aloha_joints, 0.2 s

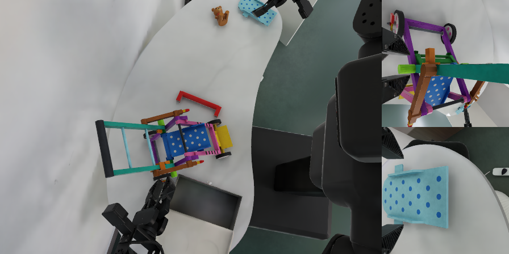R joints -43 -108 107 -101 73 7 4, 208 -646 32, 46 -21 -87, 40 92 -1, 98. L joints 59 128 27 -99 100 13 -46, 409 159 190, -5 -81 -59, -74 -36 57, 34. Camera 329 160 963, 5 -23 -97, -98 -21 0
[1.033, 2.235, 0.471, -1.732, 1.748, 0.222, -0.799, 0.31, -0.743, -1.877, 1.862, -1.758, 1.267, 0.125, 0.063, 0.91]

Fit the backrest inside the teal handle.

[1.033, 2.235, 0.471, -1.732, 1.748, 0.222, -0.799, 0.31, -0.744, -1.849, 1.869, -1.731, 1.258, 0.129, 0.059, 0.91]
